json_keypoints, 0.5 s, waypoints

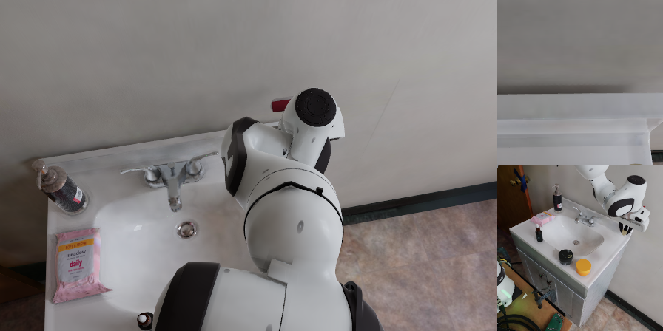R 642 -301 65, 33 -3 -94, -6 -100 1, 32. Camera 169 -103 949, 44 -9 -89, -22 -98 0
{"arm": {"points": [601.7, -297.3, 178.4, 643.3, -274.8, 65.0, 640.0, -326.9, 65.5]}}

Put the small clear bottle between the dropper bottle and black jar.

{"arm": {"points": [492.0, -230.5, 185.3, 523.0, -204.5, 71.8, 531.7, -222.4, 71.9]}}
